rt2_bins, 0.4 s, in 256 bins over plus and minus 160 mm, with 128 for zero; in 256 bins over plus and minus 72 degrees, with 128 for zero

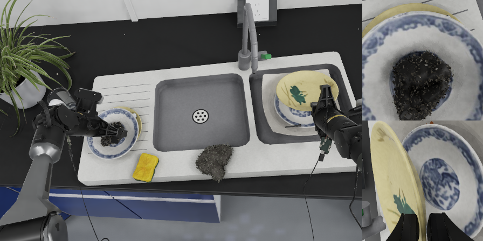R 457 -227 117, 74 10 -66, -66 -11 -75, 5. L 392 353 146, 41 -9 -91, -26 -97 -2, 97. Camera 19 -8 855, 48 17 -86, 7 -98 -16

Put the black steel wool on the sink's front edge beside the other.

0 126 128 115 128 129 128 255 139 124 125 128 127 112 15
